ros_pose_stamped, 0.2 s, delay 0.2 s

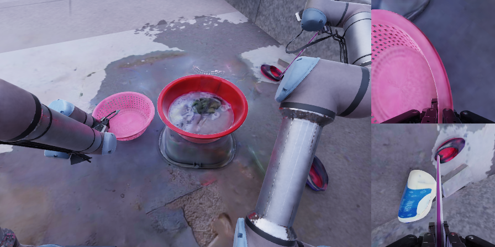R 900 -611 443, 36 -52 -77, 93 11 36, 14. L 538 381 117, 33 -15 -93, -85 38 -36, 5. Camera -2 0 883, 62 1 -78, 1 -100 -1
right_pose: {position: {x: 0.8996, y: -0.6107, z: 0.4427}, orientation: {x: 0.663, y: 0.669, z: -0.062, w: 0.332}}
right_gripper: {position: 0.0135}
left_pose: {position: {x: 0.5384, y: 0.3808, z: 0.1174}, orientation: {x: -0.534, y: 0.825, z: -0.157, w: 0.098}}
left_gripper: {position: 0.0051}

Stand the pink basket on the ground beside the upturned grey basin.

right_pose: {position: {x: 0.8153, y: -0.5811, z: 0.4616}, orientation: {x: 0.777, y: 0.571, z: -0.103, w: 0.246}}
right_gripper: {position: 0.0002}
left_pose: {position: {x: 0.4349, y: 0.3670, z: 0.1006}, orientation: {x: -0.534, y: 0.825, z: -0.157, w: 0.100}}
left_gripper: {position: 0.0002}
